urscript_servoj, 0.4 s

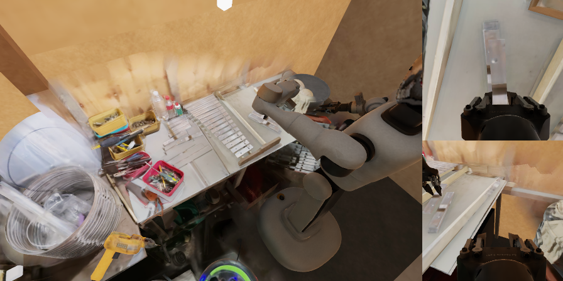R joints -59 -12 -31 127 73 15 15, 385 -319 150, 77 28 -57, 34 -94 1, 45. L joints -22 -80 86 -79 11 6 66, 538 -10 82, 26 9 -96, -31 95 0, 30. Camera -75 755 1079, 51 -28 -81, -49 -87 -1
servoj([-1.0341, -0.2138, -0.5414, 2.2194, 1.2779, 0.2550, 0.2556]) # right
rq_move(142) # right
servoj([-0.3806, -1.3881, 1.4958, -1.3809, 0.1892, 0.0969, 1.1605]) # left
rq_move(179) # left

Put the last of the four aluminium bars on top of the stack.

rq_move(141) # right
servoj([-0.3324, -1.4124, 1.5047, -1.3312, 0.2102, 0.0892, 1.1274]) # left
rq_move(254) # left
